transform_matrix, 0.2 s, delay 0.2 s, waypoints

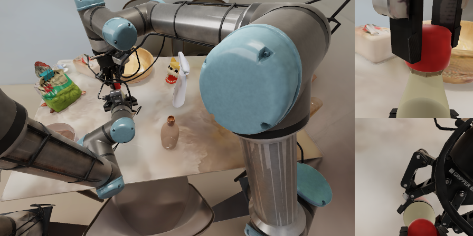R 495 123 162, 0 0 -100, -78 62 0, 33. L 501 123 68, 88 15 -44, 17 -98 1, 52. Camera -50 -18 661, 56 -15 -81, -16 -98 8
right matrix: -0.622 -0.783 0.002 0.495 -0.783 0.622 0.000 0.123 -0.001 -0.001 -1.000 0.162; gripper: 0.033
left matrix: 0.436 0.174 0.883 0.501 0.082 -0.985 0.153 0.123 0.896 0.006 -0.444 0.068; gripper: 0.052

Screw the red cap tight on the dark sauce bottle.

right matrix: -0.996 -0.086 -0.006 0.495 -0.086 0.996 -0.006 0.122 0.007 -0.005 -1.000 0.158; gripper: 0.000
left matrix: 0.431 0.177 0.885 0.501 0.079 -0.984 0.158 0.123 0.899 0.002 -0.438 0.069; gripper: 0.012
